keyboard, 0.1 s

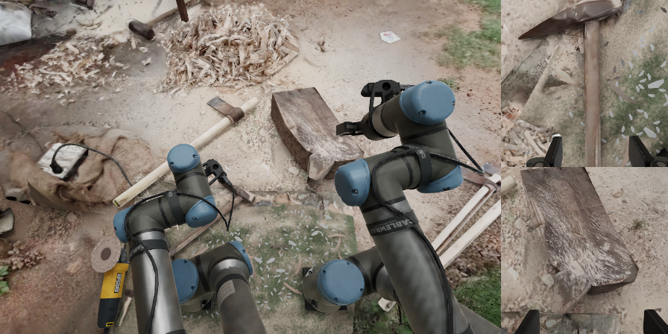R 299 606 457, 0 88 47, 100 0 0, 88. L -169 833 331, 2 100 2, 63 0 -77, 62. Camera 1035, -1 87 50, 100 2 0

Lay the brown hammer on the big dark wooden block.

L> d5 f18 w2
